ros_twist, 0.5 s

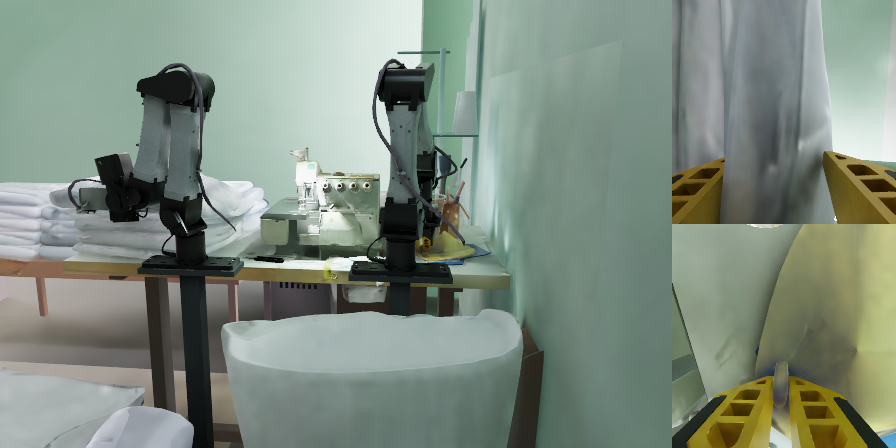R 257 -279 23, 29 -6 -95, -20 -98 0, 9. L 185 456 146, 91 38 -14, 13 5 99, 57. Camera -1134 -213 376, 97 11 -21, 11 -99 0

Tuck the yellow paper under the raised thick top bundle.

right_twist: {linear: {x: -0.010, y: -0.001, z: 0.086}, angular: {x: 0.02, y: 0.06, z: -0.10}}
right_gripper: {position: 0.003}
left_twist: {linear: {x: 0.000, y: 0.003, z: 0.005}, angular: {x: 0.03, y: -0.01, z: 0.01}}
left_gripper: {position: 0.052}
